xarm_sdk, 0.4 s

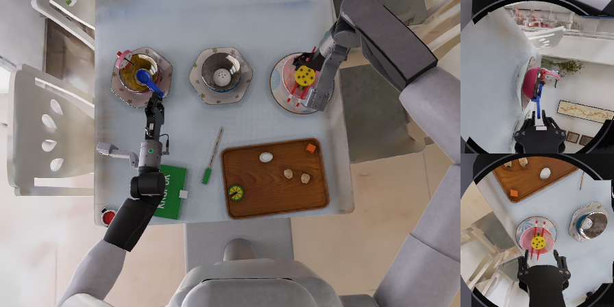R 539 -208 178, 7 6 -100, 38 92 9, 67. L 520 219 87, 98 -10 -16, 18 14 97, 18. Camera 201 25 1012, 15 -1 -99, -6 -100 0
right.set_servo_cartesian([538.6, -207.9, 177.9, 175.1, 2.4, 157.5])
right.set_gripper_position(815)
left.set_servo_cartesian([520.3, 218.9, 86.5, 99.5, 8.8, 85.8])
left.set_gripper_position(221)

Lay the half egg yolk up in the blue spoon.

right.set_servo_cartesian([439.2, -150.6, 136.5, 177.4, 1.3, 170.7])
right.set_gripper_position(675)
left.set_servo_cartesian([459.9, 227.0, 96.7, 99.6, 8.8, 86.0])
left.set_gripper_position(225)
